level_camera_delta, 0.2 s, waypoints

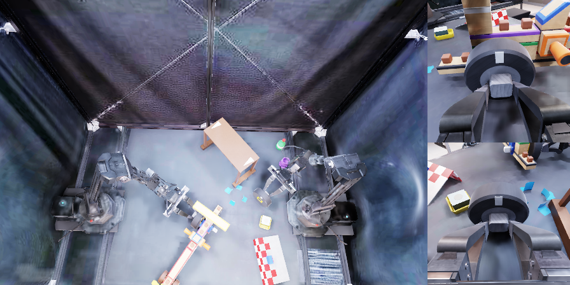R 283 1193 307, -67 49 -56, -64 -1 77, 26. L -48 1199 210, 80 21 -56, -57 1 -82, 26. Camera 1245, 3 91 42, 100 -3 0

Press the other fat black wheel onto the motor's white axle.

R500491500500500500486 L500500500500500500487
